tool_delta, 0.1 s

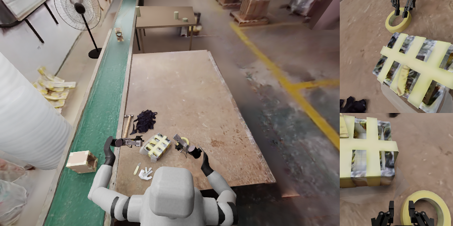R 54 1140 562, -44 68 58, 67 -18 72, 25. L -244 1104 578, 61 68 40, -3 52 -85, 0. Camera 1222, -1 78 62, 100 1 0

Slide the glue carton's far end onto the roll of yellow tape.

R510483499497503489485 L516445543490502528501
